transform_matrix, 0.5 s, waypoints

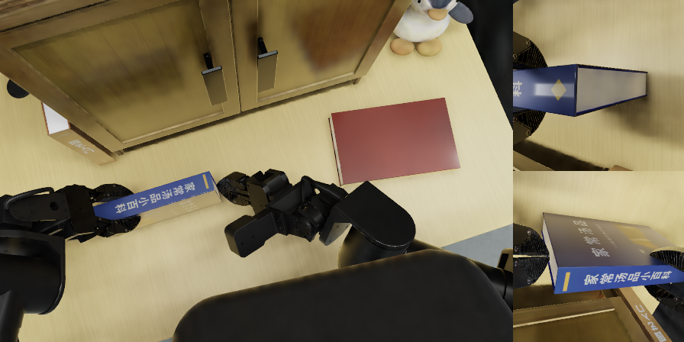R 288 34 124, 45 53 -71, 84 1 54, 0. L 298 218 137, 0 -50 -87, 100 1 0, 36. Camera 147 16 969, 17 -5 -98, -30 -95 0
right matrix: -0.295 0.841 0.454 0.288 0.845 0.008 0.535 0.034 0.446 0.542 -0.713 0.124; gripper: 0.000
left matrix: -0.008 1.000 0.004 0.298 0.869 0.008 -0.495 0.218 -0.495 -0.001 -0.869 0.137; gripper: 0.036

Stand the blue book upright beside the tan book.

right matrix: -0.290 0.839 0.460 0.281 0.849 0.004 0.528 -0.042 0.441 0.544 -0.714 0.119
left matrix: -0.006 1.000 0.000 0.297 0.868 0.005 -0.496 0.219 -0.496 -0.003 -0.868 0.152; gripper: 0.000
